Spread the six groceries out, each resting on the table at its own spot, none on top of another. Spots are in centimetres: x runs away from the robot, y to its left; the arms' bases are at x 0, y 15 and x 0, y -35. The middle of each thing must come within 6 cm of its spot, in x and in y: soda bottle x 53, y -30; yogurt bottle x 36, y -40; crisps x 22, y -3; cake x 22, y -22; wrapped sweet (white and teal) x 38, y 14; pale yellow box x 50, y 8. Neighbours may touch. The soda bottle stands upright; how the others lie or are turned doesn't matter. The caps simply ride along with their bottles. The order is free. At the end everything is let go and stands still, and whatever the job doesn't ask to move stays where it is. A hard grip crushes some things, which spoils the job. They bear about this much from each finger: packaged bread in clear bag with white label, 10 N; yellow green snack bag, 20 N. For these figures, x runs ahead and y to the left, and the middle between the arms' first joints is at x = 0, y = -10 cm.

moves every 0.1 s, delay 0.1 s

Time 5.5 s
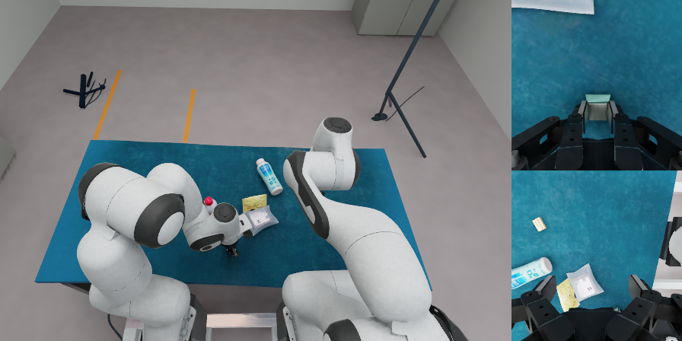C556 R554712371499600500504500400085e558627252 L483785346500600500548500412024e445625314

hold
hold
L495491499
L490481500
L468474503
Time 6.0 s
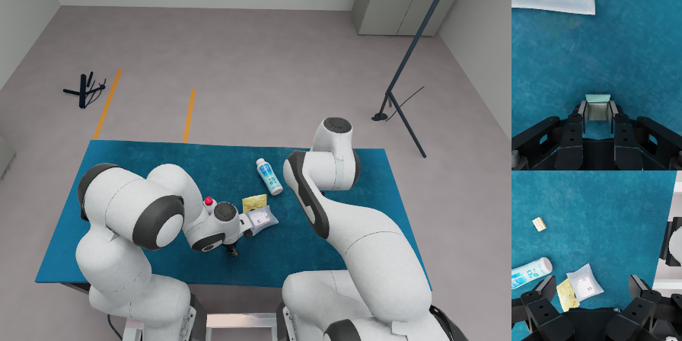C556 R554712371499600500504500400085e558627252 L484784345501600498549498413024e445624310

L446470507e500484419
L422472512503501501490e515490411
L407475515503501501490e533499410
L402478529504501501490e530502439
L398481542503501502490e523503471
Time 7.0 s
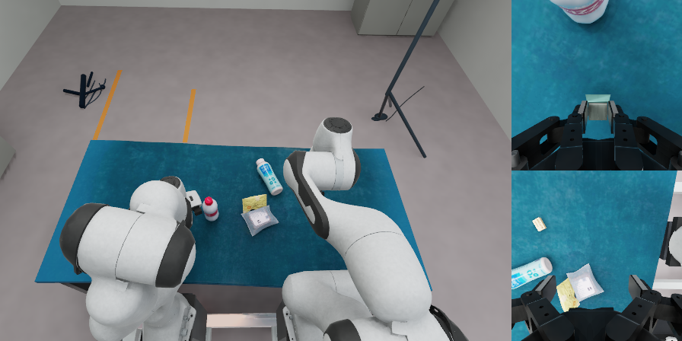C556 R554712371499600500504500400085e558627252 L431772367491600499546504411024e446622296

L507538559501498489490e366525588
L512543547502497488490e381530579
L511547534501497489490e401534573
L511543522500497490490e426532559
L514535513499497491490
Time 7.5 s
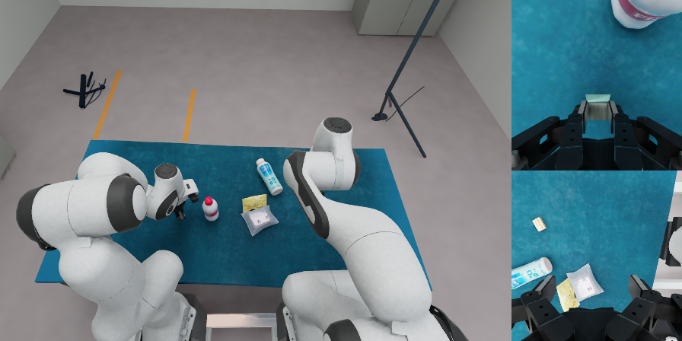C556 R554712371499600500504500400085e558627252 L429780379496600500547502412024e422624313

L515522510499498494490
L512511511501499497490
L509506511
L507505510
L506505508
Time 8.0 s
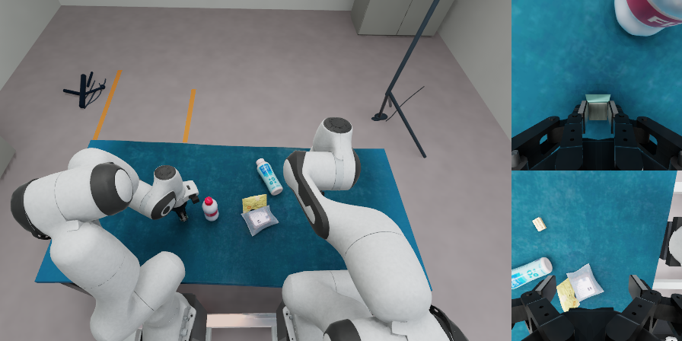C556 R554712371499600500504500400085e558627252 L431783381498600500548501412024e414628320

L505506505
L504506502
L503505501
L501503500
hold
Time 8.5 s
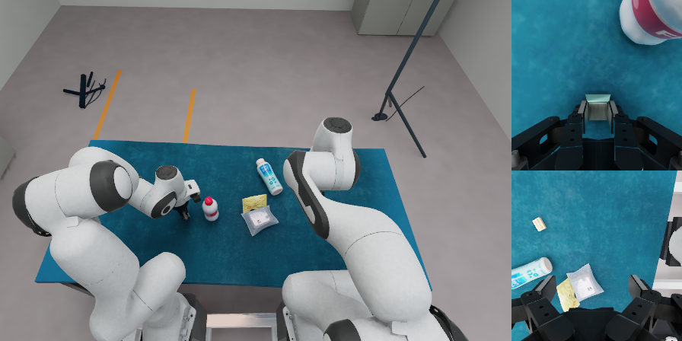C556 R554712371499600500504500400085e558627252 L433785382500600500548499412024e413629322

hold
L499497500
L499497500
L499497500
L498497500
L498497499
L499497499
L499497499
L499497499
L498497499
L497498499
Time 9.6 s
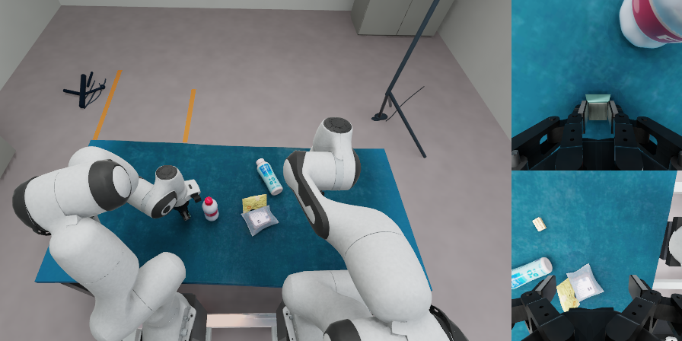C556 R554712371499600500504500400085e558627252 L433785382501600500548500412024e412630322

L497498499
L498499498
L499500497
L500500497
L500501496
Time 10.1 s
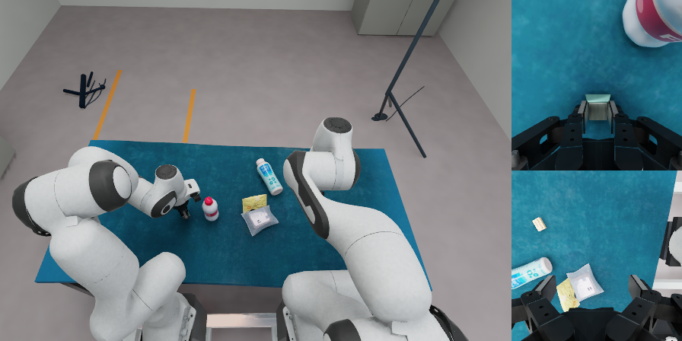C556 R554712371499600500504500400085e558627252 L433784383500600500548500412024e413629322

L500501497
L500500497
L499500499
hold
hold
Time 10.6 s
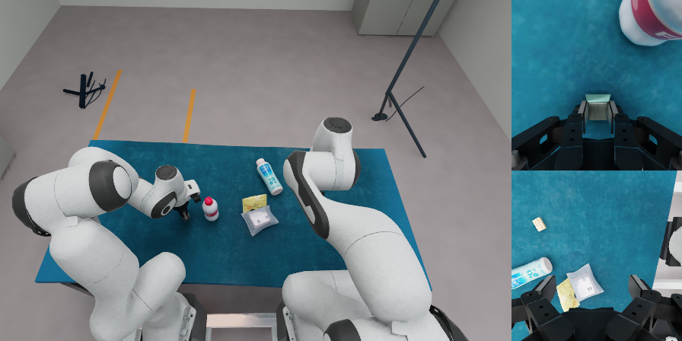C556 R554712371499600500504500400085e558627252 L432784382500600500548500412024e413629322

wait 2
L500500500500500500540
L500500500500500500540
L500500500500500500540
L500500500500500500533
L500500500500500500520
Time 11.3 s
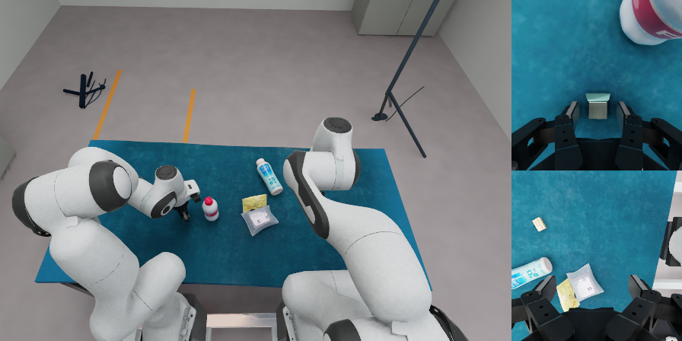C556 R554712371499600500504500400085e558627252 L432784382500600500548500412057e413629322

L500500500500500500507
hold
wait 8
L501487500
L501474500
L502450500
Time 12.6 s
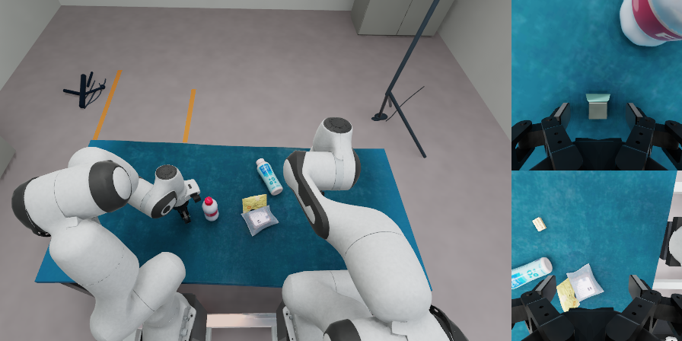C556 R554712371499600500504500400085e558627252 L434783382501600500549499413065e417628319

L501430499499502501500
L505417498498504502500e644479409
L513406497497505503500e648490402
L535399502497507502500e634500403
L559392511498509500500e611508409
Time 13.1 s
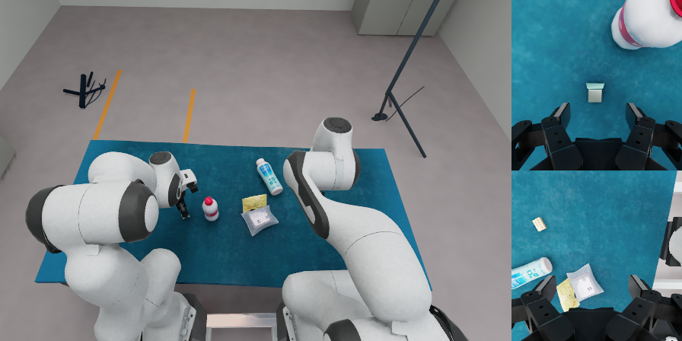C556 R554712371499600500504500400085e558627252 L435761381503600491549491414065e441622300

L582401521500511498500e576510429
L590422523500510498500
L591458521497508495500
L591486521494505492500
L592509522493504489500
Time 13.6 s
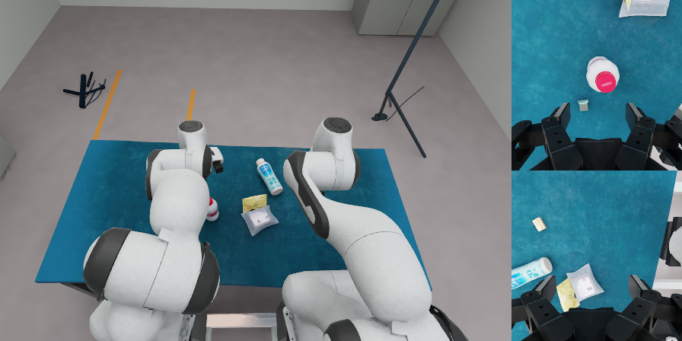C556 R554712371499600500504500400085e558627252 L462738386496599491540493409065e460624286

L582520521491503490500
L570516524493502487500e390490599
L575517528494501482500e368507618
L564511525495500480500
L571526520492500481500
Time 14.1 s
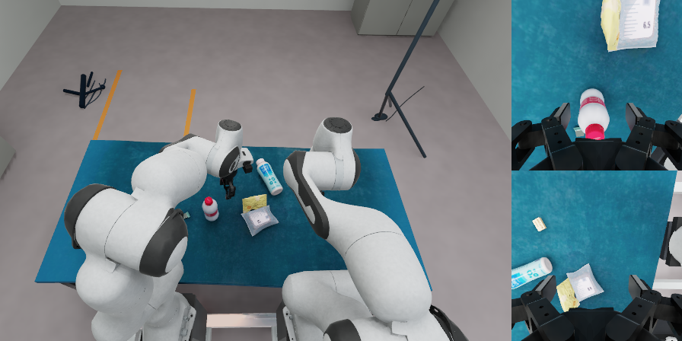C556 R554712371499600500504500400085e558627252 L484744392495599487536490407065e441624309

L570538514490501484500
L571543514491502488500
L563538512493501491500
L552532513495501494500
L534521513497500495500
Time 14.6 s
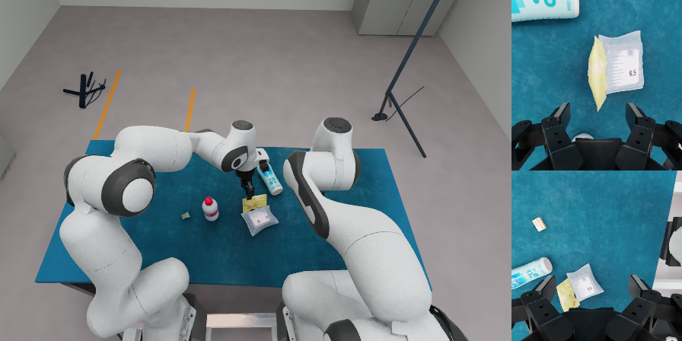C556 R554712371499600500504500400085e558627252 L503756393505598480532480408065e427632331

L520513513498499496500
L511508512499499497500
L507506511
L508506509
L508507508
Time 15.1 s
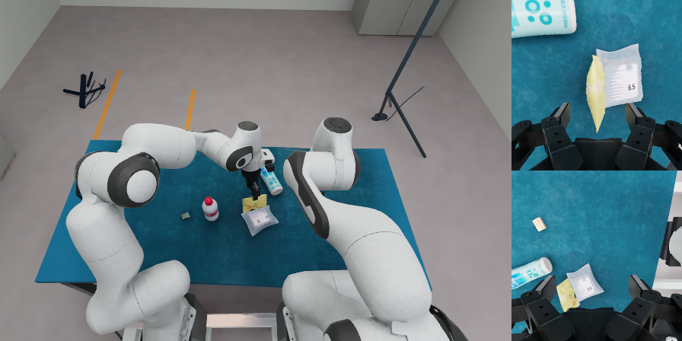C556 R554712371499600500504500400085e558627252 L505757395506598480532479408065e427636337

L508507507
L508507504
L507506502
L504503501
hold
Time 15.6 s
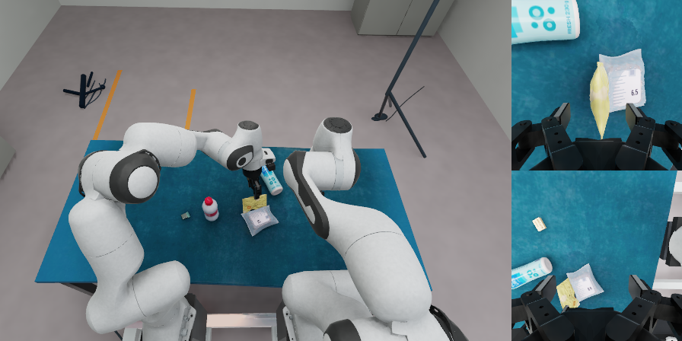C556 R554712371499600500504500400085e558627252 L508759396508597478532477408065e427638339

L499498501
L498497500
L498497500
L498497499
L498497499
L498497499
L498497499
L498497499
L498497499
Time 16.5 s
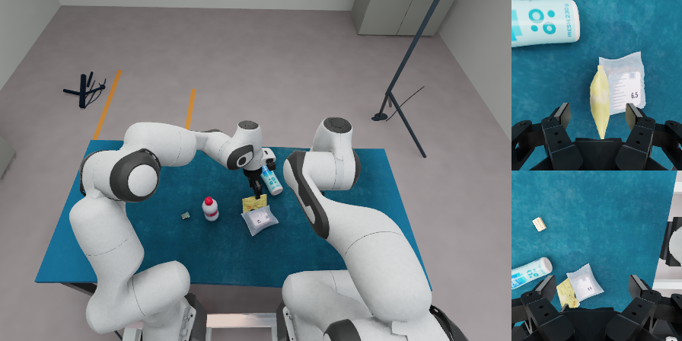C556 R554712371499600500504500400085e558627252 L508759397508597478532477408065e426639340

L498498498
L498499498
L498501497
L498502496
L499502497
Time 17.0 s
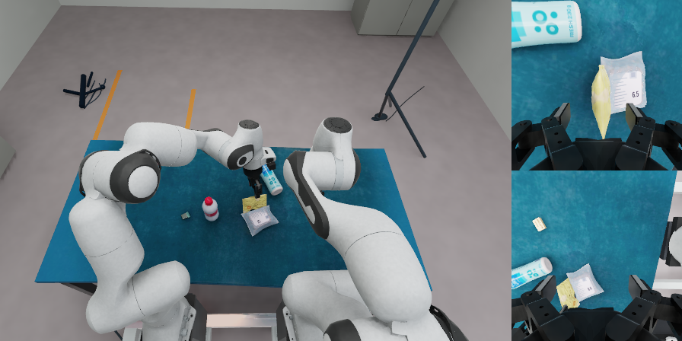C556 R554712371499600500504500400085e558627252 L507758397507598479532478408065e427638339

L499501498
hold
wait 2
L500512495500498500500
L500525490500497500500
L501539487
